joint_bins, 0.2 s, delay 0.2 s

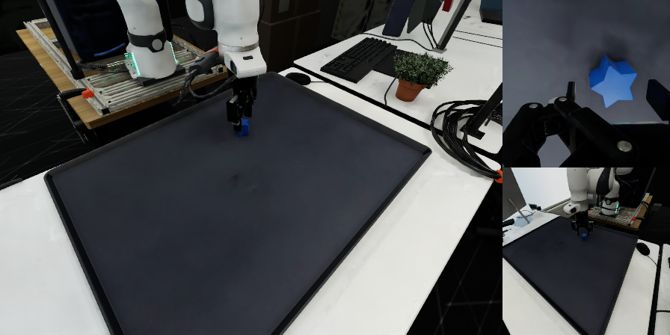R joints 1 15 0 -144 0 160 -24, 476 18 46, 1 0 -100, -43 90 -1, 71. Camera 912 -364 469, -50 48 -72, 67 74 3

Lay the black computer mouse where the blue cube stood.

131 117 134 126 127 119 138 234
